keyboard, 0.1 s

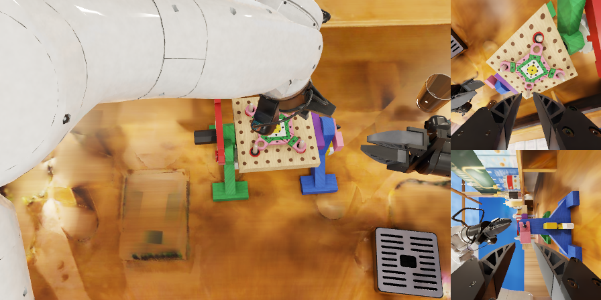R 262 656 305, -98 0 20, 0 100 0, 35. L 109 591 355, 23 94 26, -84 5 53, 31. Camera 784, 0 91 42, 100 0 0

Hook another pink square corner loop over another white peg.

L> a1 f1 w1 k1 e2 j2
